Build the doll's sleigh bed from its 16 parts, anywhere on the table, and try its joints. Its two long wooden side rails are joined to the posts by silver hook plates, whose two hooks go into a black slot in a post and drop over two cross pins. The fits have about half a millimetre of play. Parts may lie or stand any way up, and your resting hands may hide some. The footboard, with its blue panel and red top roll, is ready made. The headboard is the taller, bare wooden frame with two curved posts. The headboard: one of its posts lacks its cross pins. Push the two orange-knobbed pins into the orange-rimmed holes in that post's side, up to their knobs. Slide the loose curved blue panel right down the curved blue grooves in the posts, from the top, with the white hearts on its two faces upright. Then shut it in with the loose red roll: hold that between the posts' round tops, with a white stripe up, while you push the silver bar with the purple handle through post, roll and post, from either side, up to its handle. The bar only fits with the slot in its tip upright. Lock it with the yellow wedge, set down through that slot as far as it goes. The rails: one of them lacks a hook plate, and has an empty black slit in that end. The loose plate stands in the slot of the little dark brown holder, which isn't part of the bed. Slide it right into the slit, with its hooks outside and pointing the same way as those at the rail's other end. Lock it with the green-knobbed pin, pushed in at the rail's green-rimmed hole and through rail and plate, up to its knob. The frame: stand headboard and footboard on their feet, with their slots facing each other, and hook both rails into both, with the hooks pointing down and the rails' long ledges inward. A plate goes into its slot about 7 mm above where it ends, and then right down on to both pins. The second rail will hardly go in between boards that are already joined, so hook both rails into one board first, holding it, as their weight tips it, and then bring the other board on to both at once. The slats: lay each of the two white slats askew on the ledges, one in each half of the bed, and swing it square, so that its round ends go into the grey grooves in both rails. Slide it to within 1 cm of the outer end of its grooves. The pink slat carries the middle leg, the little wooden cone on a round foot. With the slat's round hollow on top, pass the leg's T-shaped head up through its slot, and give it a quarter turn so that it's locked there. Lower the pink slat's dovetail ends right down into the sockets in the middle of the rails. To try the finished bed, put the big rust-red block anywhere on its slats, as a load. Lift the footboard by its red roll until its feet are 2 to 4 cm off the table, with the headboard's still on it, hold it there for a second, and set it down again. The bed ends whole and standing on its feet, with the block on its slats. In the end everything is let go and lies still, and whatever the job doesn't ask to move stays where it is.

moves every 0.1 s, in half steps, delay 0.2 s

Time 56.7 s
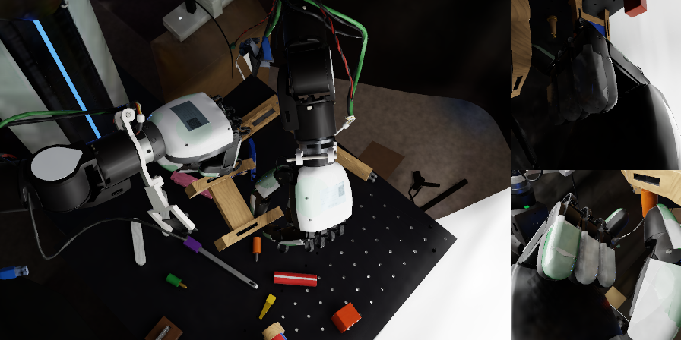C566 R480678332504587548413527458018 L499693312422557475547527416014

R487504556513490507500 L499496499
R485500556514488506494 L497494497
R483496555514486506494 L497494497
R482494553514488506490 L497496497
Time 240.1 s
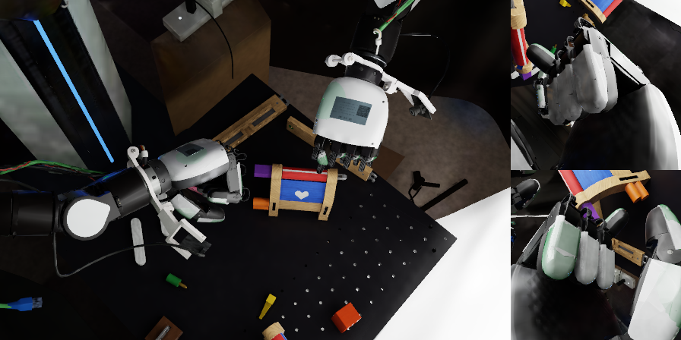C566 R486701320524597508426524438020 L527687340471595505468495405022

R526504467495536515505 L522498512506532480500
R529504464494538511500 L521500513506534480500
R531508465497538511500 L521508516506534480500
R531512465497538511500 L519516515506532480500
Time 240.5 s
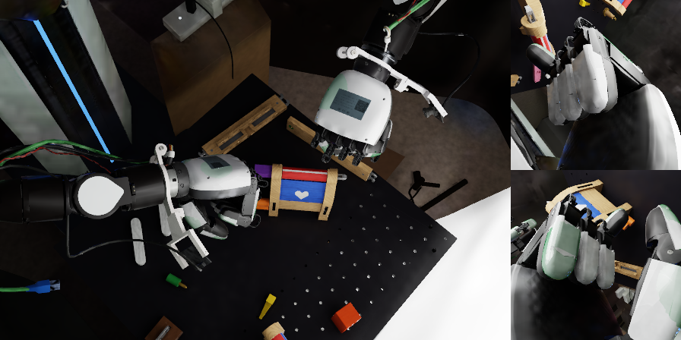C566 R488702312513599500410512458020 L532687343488598514448506415022

R532514470498538510500 L521524516506532480500
R532514472497538508500 L519528515505534482500
R533514474496538507500 L519530517506534483500
R533516474496538507500 L521534519508532482500
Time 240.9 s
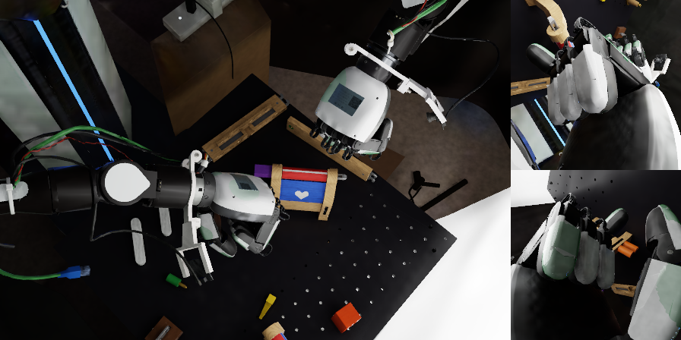C566 R492704304505600497401504484020 L537689346506598517432517429022

R532520475496538507500 L521534519506534483500
R530524477496538504500 L519534517506534483500
R530526477494538503500 L519532517506530486500
R529526478493538504500 L517530515506528489500
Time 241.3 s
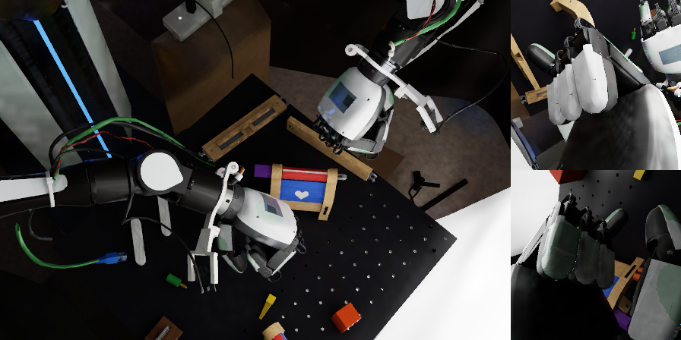C566 R497708297499600494401500511020 L542695350524596516420529447022

R526528478493538504500 L511524512506522492500
R527524482493536501500 L507518510506516494500
R521516493496522501500 L501510504501508499500
R517518498496516501500 L499504501
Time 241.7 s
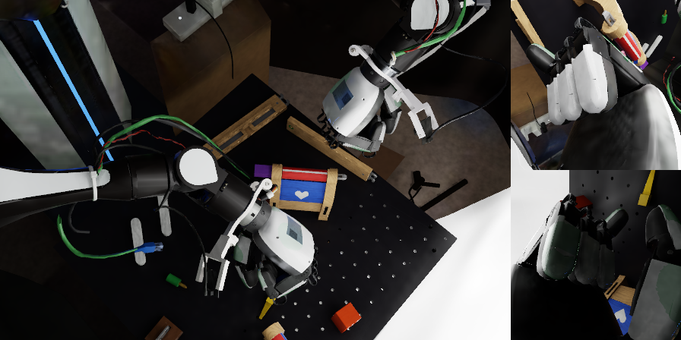C566 R500712291496599491407499537020 L546700353535593514415537462022

R513520496497516500500
R509520495496516501500
R507518499497510500500
R506516503
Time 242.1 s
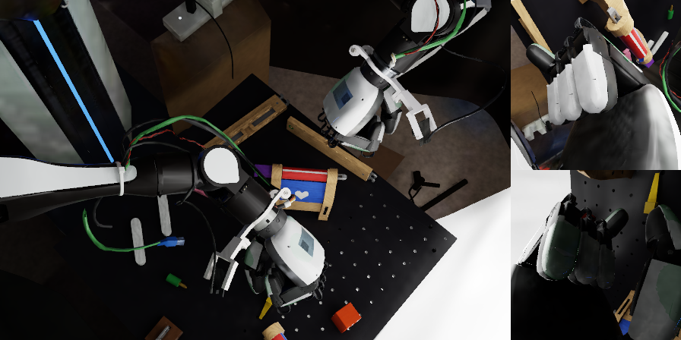C566 R503715289494599489413500549020 L546701353535593513415538464022

R504516504
R501518501
R503518500
R503512500
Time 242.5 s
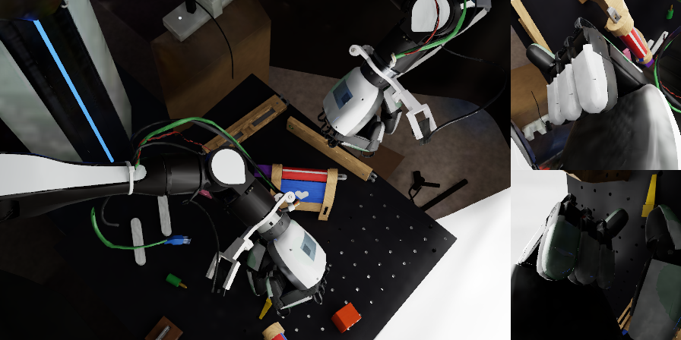C566 R503718289494599488414501552020 L546701353535593513415538464022

R501504501
R503500503
hold
hold
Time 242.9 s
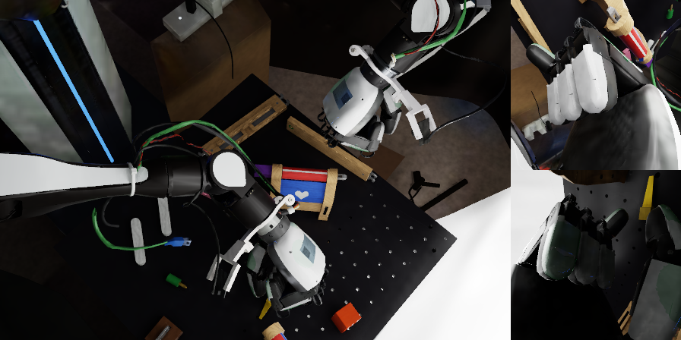C566 R503720289493599488414500552020 L546701353535593513415538464022

R503510500
R504518499
R500524497
R499522499
R500518500
R501514501
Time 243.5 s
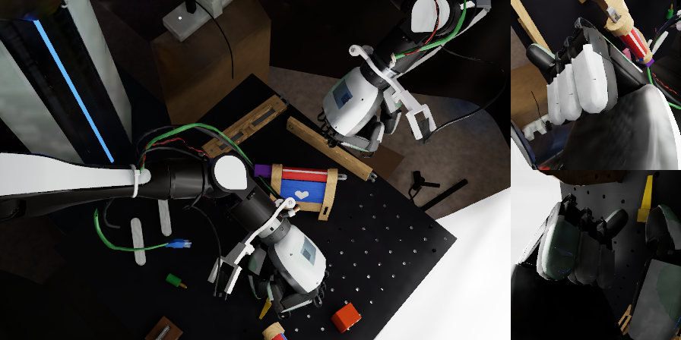C566 R504723288494599488415501552020 L546701353535593513415538464022

R501512501500500500496
R501510499
R500510500
R500512500
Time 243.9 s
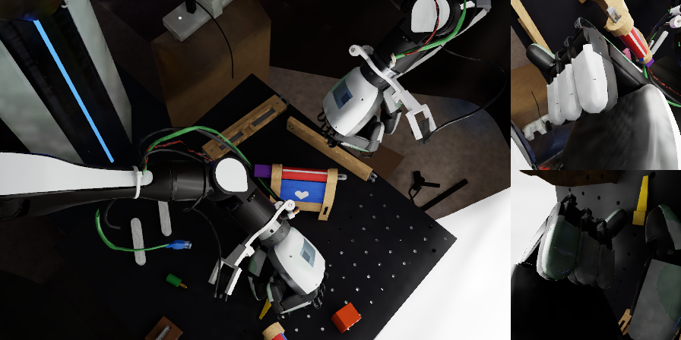C566 R504725288494599488415501552020 L546701353535593513415538464022

R499512501501500501481
R497512500503498500481
R496510498501500501489
R497508500501500501494
